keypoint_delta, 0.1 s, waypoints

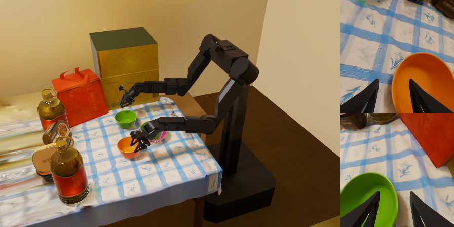R -335 1124 1746, -69 64 -34, -26 23 94, 47. L -210 1140 1314, -66 72 -20, -50 -22 84, 48. Camera 1243, 0 56 83, 100 0 0

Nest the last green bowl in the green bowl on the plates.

R501504499504503497502504506 L500500499498498506502502499
